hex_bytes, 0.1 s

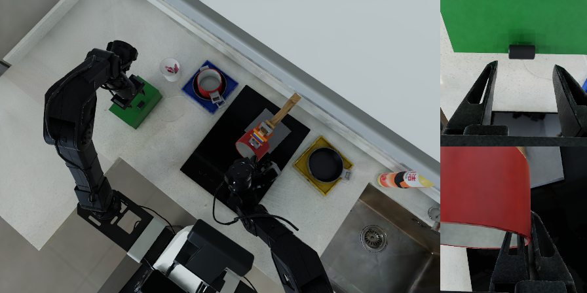R 114 780 88, 35 65 68, 55 44 -71, 5. L -284 777 291, 2 100 0, 59 -1 81, 48. Camera 900, 0 99 17, 100 0 0

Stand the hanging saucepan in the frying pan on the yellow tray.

7FF8037FC800800800FFF80080080080080080085A
